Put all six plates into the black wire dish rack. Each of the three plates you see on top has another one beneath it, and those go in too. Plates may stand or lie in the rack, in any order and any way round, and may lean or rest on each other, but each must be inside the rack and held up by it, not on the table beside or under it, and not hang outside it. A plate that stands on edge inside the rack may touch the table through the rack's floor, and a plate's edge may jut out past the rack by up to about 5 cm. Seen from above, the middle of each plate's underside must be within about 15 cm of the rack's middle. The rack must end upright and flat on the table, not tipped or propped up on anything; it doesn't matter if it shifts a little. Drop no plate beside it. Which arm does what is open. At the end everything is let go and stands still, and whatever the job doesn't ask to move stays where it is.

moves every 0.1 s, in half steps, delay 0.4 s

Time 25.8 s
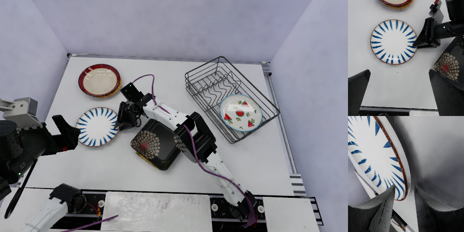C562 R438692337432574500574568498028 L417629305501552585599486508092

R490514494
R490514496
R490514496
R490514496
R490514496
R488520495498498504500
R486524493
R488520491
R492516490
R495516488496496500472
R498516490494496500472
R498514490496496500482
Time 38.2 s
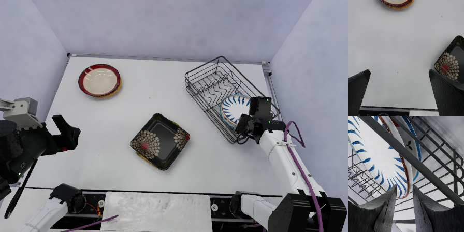C562 R573673332525588541460548422022 L417629305501552585599486508092

R483512479486494507500
R483512479486494507500
R483512479486494507500
R483512479486494507500
R483512479486494507500
R483512479486494507500
R481498473486494507500 L505502512498498496500
R478482465486496507500 L509504522498494492500
R476460461488496505500 L517510551493488480500
R470444457488494503500 L526514577488482469500
R443434479492482502500 L528524615486472453487
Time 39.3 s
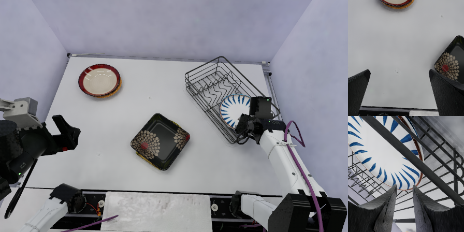C562 R572672333524588541460548422022 L417629305501552585599486508092

R420436500494470502500 L529530639485466441487
R387454524498456502511 L520536655489458430474
R364472539500446502511 L512538660492454424483
R344494544500438500514 L498540658496450422472
R334500548506434500507 L485540653498450422483
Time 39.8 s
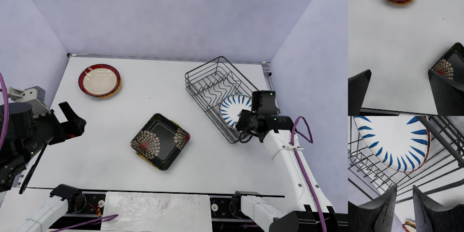C562 R567660333521587545465550421022 L419634316498561579595476520085

R330496544512432499509 L471544648502448422473
R326492541516434501506 L463550642502448424484
R321492529520434501500 L456556630505450430488
R317494521520434503500 L452562622505454434500
R316496503520436503500 L459556604507462446500
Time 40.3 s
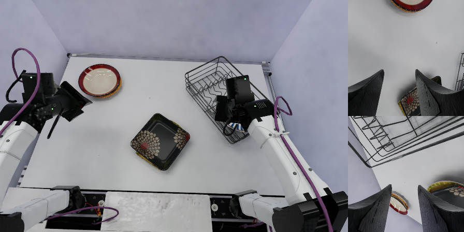C562 R540652342503584555493555417039 L417652342501575566568451555046

R316492495520436505500 L466548590510470455500
R329490482520442505500 L483522567513480471500
R343488476520446505500 L493506552515488481500
R381492478516460503500 L498490536513494489500
R411494480512468503500 L497486524512498491500
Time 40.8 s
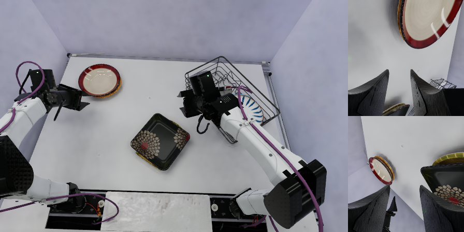C562 R503650345475575561526566429043 L406674362509579560523439576033

R441500487506478502500 L499488516508498494500
R457502490504484500500 L498492510504500496500
R470506493502488500500 L498494508
R478510493500490498500 L498494508
R484514495500492498500 L498494508
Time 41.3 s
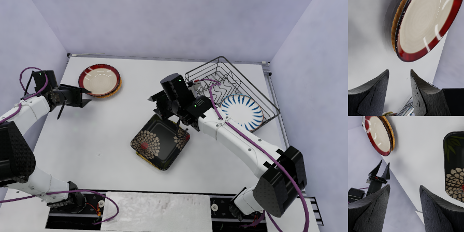C562 R482648342459569560539573443043 L405675368511576565515435574033

R486516495498492496500 L498494508
R486514495498494498500 L498492508
R488516495498494496500 L498492508
R488516495498494498500 L498492508
R488516495498494498500 L498490508
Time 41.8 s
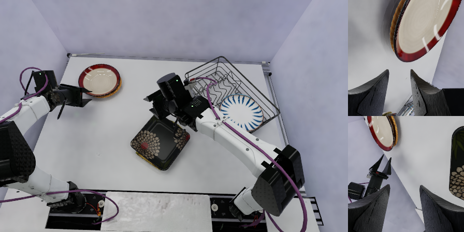C562 R479646341456567560540575446043 L405675368511575565515434574033

R488516495498494498500 L496490508
R488516493498494496500 L498490508
R490518492496494496500 L498490508
R490516492496494496500 L496490508
R492514494498494496500 L496490508
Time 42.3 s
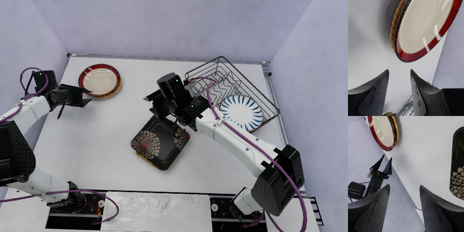C562 R479646342456566560539575447043 L406676368512576565515434574033

R494512496498496498500 L496490508
R494512496 L496490508
R494510496 L496490508
R494512496 L498490506
R494512496 L498494502
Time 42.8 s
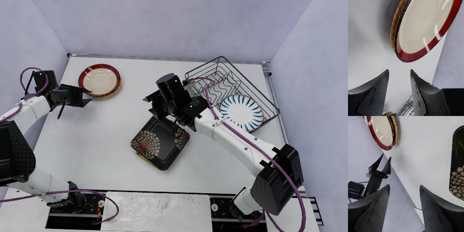C562 R478647341455567559540574447043 L406676368512576564515434574033

R494512496
R494512496
R494512496
R494512496
R496508496
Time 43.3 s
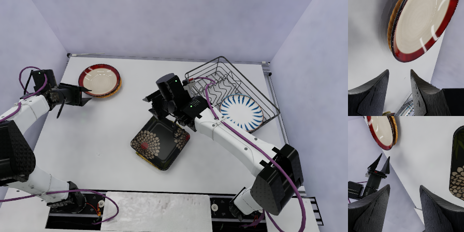C562 R478647341455567559540574447043 L405674369512575565514433573033

R498504496
hold
hold
hold
L498512508
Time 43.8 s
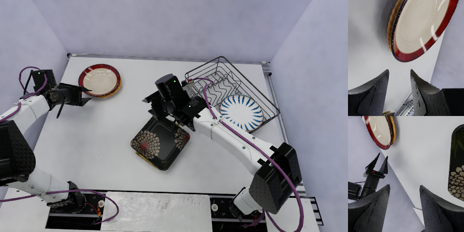C562 R477648341455568558541574446043 L405674369513575565514433573033

L497524514
L495540522
L493550528
L494552532
L496548536
L498534538506500500500
L500522538508500502500
L503506530508500502500
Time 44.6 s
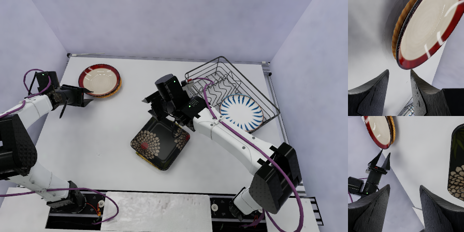C562 R477648341455568558542574447043 L405681371513576564514435575033

L505496522508500502500
L505494514
L504494510
L504496508
L506498506
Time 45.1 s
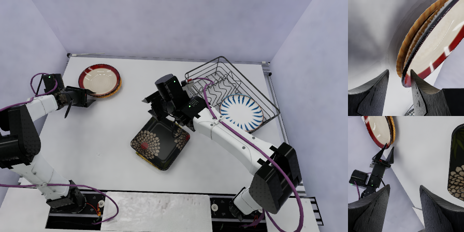C562 R477648341455568558542574447043 L404688375513575564513434574033

L506498506502502502467
L506498506502502502467
L506498506502502502479
L504506500498500502494
L504506500496500502494
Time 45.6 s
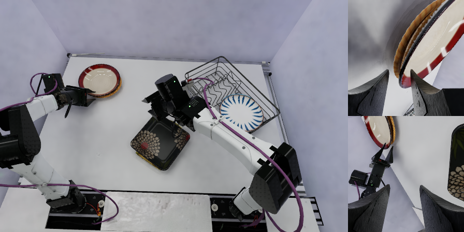C562 R477648341455568558542574447043 L404688376513575565512433574027

L502506500496500502494
L500506500
L500508498
L502510496
L502512496
L502512496
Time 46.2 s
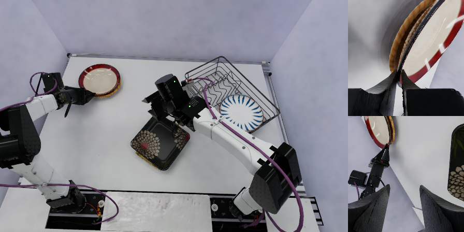C562 R477648341455568558542574447043 L404686377514573567512432572006

L500510496
L502510496
L502510496
L502510494
L502510494
L502510496
L502510496
L502510494
L502498500498500502495
L500488502502500502495
L500468510506500502495
L501448516510502502495
L501426522516502501495
L501406528522502503495
L502384534528502503495
L504360540534504504495
L506320546546506504495
L508280550558508505495
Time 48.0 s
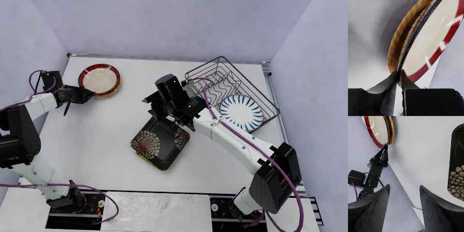C562 R477648341455568558542574447044 L404685378514574566512432573006

L529252529560516503495
L552234507560524501495
L593252471554540499495
L629278442548554498495
L658332418540566496495
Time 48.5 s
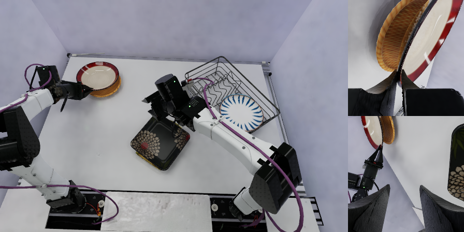C562 R477648341455568558542574447044 L403674380513571569513429570006

L669376404532572496495
L661422398526570495495
L649460393518568495495
L620488408512556495495
L594498425512546493495
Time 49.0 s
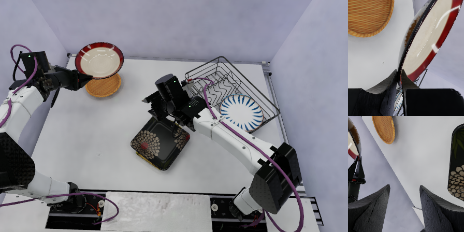C562 R477648341455568558542574447044 L420647372529560574526420554006

L562494451514532493495
L538486468516522493495
L527462485524516493495
L526446495528516493495
L526442497528514491495
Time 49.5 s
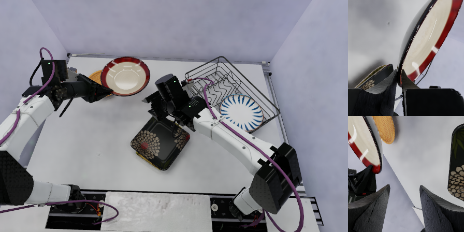C562 R477648341455568558542574447044 L440654356548565559539424552006

L524438501530514491495
L526436501530514491495
L526436501530514491495
L526436501530514491495
L526436501530514491495
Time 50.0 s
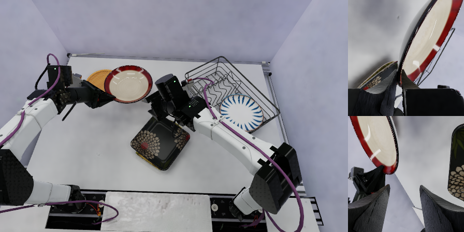C562 R477648341455568558542574447044 L440657354548567556540426553006

L526436501530514491495
L524440501528514491495
L520448503524512491495
L514464507518510493495
L508482510512506495495
L504490510508504498495
L504490510508502498495
L504492510508502498495
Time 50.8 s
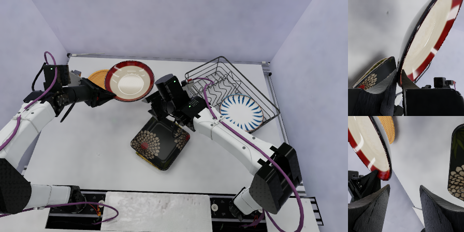C562 R477648341455568558542574447044 L442651353553561560541420545006

L504490510508502498495
L504490510508502498495
L504490510508502498495
L504490510508502498495
L504492510508502498495
L504490510508502498495
L504490510508502498495
R502488502 L502490510508502498495
R506476502504500502500 L502490510506502498495
R510454506508500506500 L502490510508502498495
R513430511512500509500 L504490510508502498495
R505440526515500511500 L502490510508502498495
R494460540515498511500 L502490510508502498495
R483490553512500509500 L502490510508502498495
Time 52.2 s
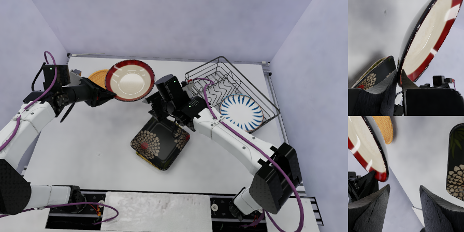C562 R478648340455568558542573446044 L443650353553560560541420544006

R469510562510498509500 L502490510508502498495
R459528566508498508500 L504490510506502498495
R455540568506498506500 L504492508506502498495
R461526562506500508500 L502494506
R465502558510500509500 L502496506
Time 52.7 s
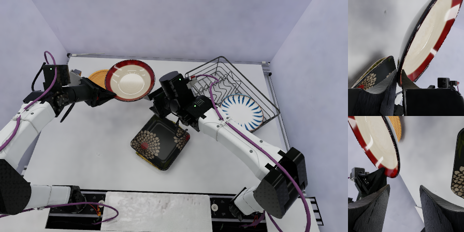C562 R479644342453564561540577450044 L443650353553560560541420544006

R474484547510500509500 L504496504
R478484543510500509500 L508496500
R484488535508500508500 L506496500
R487488531506500508500 L504498502
R489488531506502506500 L504498502
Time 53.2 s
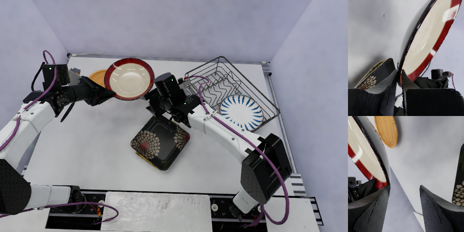C562 R474652347453565560541576450044 L442650354552559562541419542006

R489490529504502506500 L504498502
R489490529504502506460 L502498502
R489490529504502506460 L502498502
R491492528504502506469 L502498502
R497510520500502500495 L500496506
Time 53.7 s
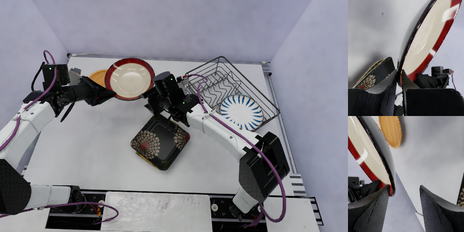C562 R473652349452563561540578451044 L443649354554558561541419541006

R497508520500500500495 L500496506
R497508520500502500495 L498496506
R497508520 L498496506
R497510520 L498496504
R497510520 L500496504
R497510518 L500496504
R497510518 L500496504
R497510518 L500496504
R497510518 L498496504
R497510518 L500496504
R499510518 L500496504
R503508514 L504496502
R504508510 L506496500
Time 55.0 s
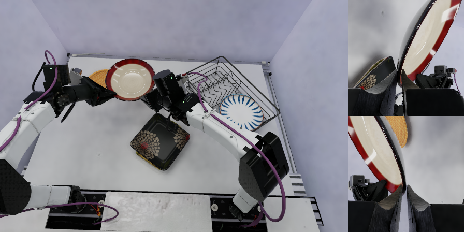C562 R472649350450560562538580453006 L443650354554558561542419541006

R506508508 L508496500
R506508508 L508496498
R506508508 L508496498
R506508508 L508496498
R506508508 L508496498
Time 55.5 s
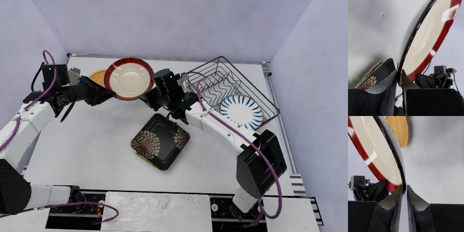C562 R471649351449560562537580453006 L442650355553558562541419541006

R506508508 L508496498
R506508508 L508496498
R506508506 L508498498
R506506506 L508496498
R506506506 L508498498
R506508506 L508498498
R497460512510502508495 L506514492492502498494
R487412521523502519495 L501530484484500501494
R483362525534502530495 L499546478478500503494
R477316527544502542495 L495562470472498505494
R477320525544500540495 L495562470472500507538
R477324523544500540496 L495562470474502507538
R477328521542500540496 L493562472474500509534
R475334517540498538496 L487566477475496513500
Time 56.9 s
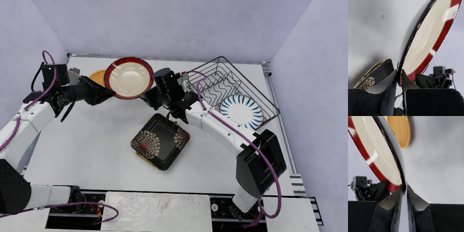C562 R471649352449559562537581454005 L442649355552558563540418542006

R475334513540496538496 L483568479475494515500
R473334511538496538496 L481570479475494517500
R473336511538496538496 L479570481475494517500
R482330499538496538496 L471560471475492517500
R491324486538496538496 L462552464475494515500
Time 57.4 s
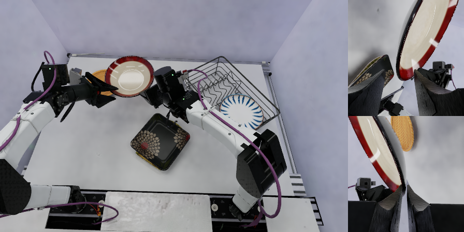C562 R471647354450557565535582455005 L444648354557556561538417541044

R511306479538502538496 L452536450475492517500
R533288470536506536496 L447520439477494517500
R576284464532522534496 L432496419488490535500
R614292462526534533496 L425476406501488552500
R649324469520550531496 L416464386514486571500
R669358474513560527496 L404462379522480587500
R675396477509564526496 L390480371521474595500
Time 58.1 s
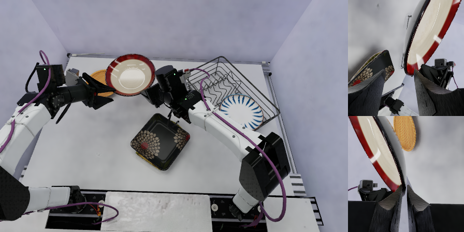C562 R474642353451556567534583456005 L442645350557556560539417540044

R675420477505566522496 L381500370517468597500
R673434478505564522496 L382524382506464590500
R671436480507564522496 L387536395498464582500
R669438480511564521496 L400550425489464567500
R669442480513566521496 L411554448483468553500
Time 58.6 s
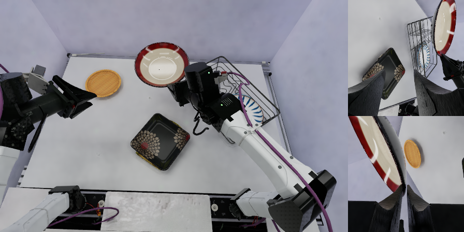C562 R503629349473556578519583447005 L433623330538547580561422516044

R663456480513562517496 L426558470478470541500
R657470478511560515496 L435554477478474533500
R645496475503556512496 L443552483475476527500
R633516471496550510496 L447554489475476523500
R605528469494540510496 L452558494471478521500
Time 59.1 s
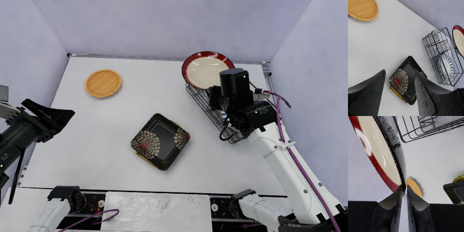C562 R537632346505565576495576435005 L424615312518535592580441507044

R581534470494532510496 L452558496471478521500
R541524478500520510496 L452560496471478519500
R513514487504510510496 L454558496471478519500
R496502498508504510496 L454558496471478517500
R490496502510502509496 L456558496471478517500
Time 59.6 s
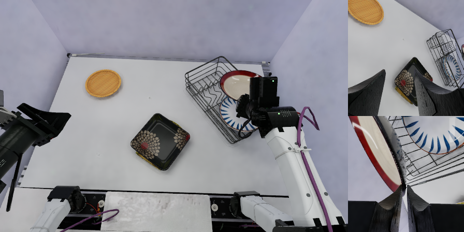C562 R566643339529576558471565429005 L422614310514534593583445507044

R490484508514502507496 L454558496471478517500
R491476512518502507496 L456558496471478517500
R491470514520502507496 L454556496473478517500
R491466516520502507496 L456556496473478517500
R493466516522502505496 L454556496473478517500
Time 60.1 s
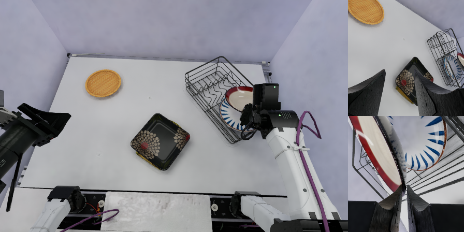C562 R571652334531583547466556424005 L422614310514534593583445507044

R493464516522502505496 L456556496473478517500
R493464516522502505496 L454556496473478517500
R493462518522502505496 L456558496471478517500
R493462518522502505496 L454556496471478517500
R493462518522502505496 L456556496473478517500
R493462518522502505496 L454556496473478517500
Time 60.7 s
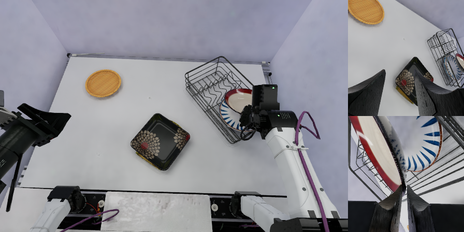C562 R571654333530584546466554423005 L422614310514534593583445507044

R493462518522502505496 L456558498473478517500
R493464518522502505496 L454558498471478517500
R495464516520502505496 L456558498473478517500
R495468514518502503496 L454558498473478517500
R496476510512500501496 L456558498473478517500
R496480510510500502496 L454558498471478517500
R496482508510500502496 L456558498473478517500
R496482508510500502496 L454558498473478517500
